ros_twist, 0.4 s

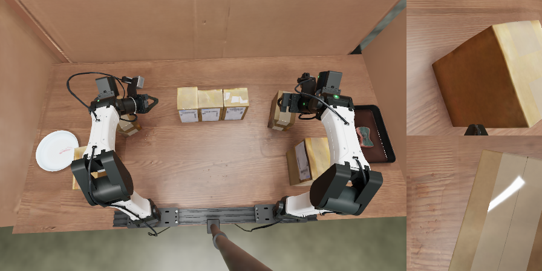R 406 -301 174, 49 15 -86, -1 -98 -18, 93. L 433 226 177, 46 -67 -58, -33 -74 59, 0. Camera 34 43 908, 32 0 -95, -3 -100 -1

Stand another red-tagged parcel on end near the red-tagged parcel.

right_twist: {linear: {x: 0.013, y: -0.031, z: -0.041}, angular: {x: 0.02, y: 0.00, z: -0.18}}
right_gripper: {position: 0.094}
left_twist: {linear: {x: 0.001, y: 0.002, z: 0.002}, angular: {x: 0.00, y: -0.01, z: 0.00}}
left_gripper: {position: 0.000}
